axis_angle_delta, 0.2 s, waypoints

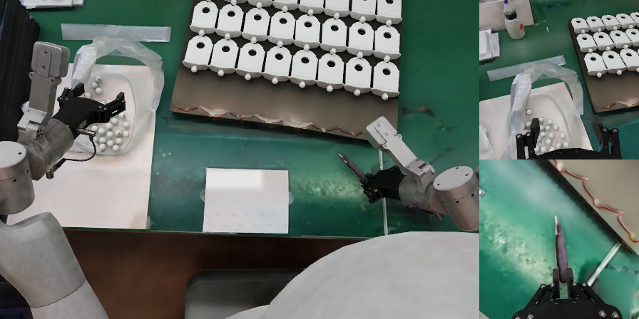R 341 -192 29, 36 29 -89, 62 -79 0, 9. L 464 323 192, 77 -23 -59, -26 -96 3, 71. Camera 109 78 905, 31 0 -95, -2 -100 0

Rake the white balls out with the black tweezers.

right position: 2.1 6.0 1.0; rotation: 0.24 -0.68 -0.69 0.7; gripper: 0.0
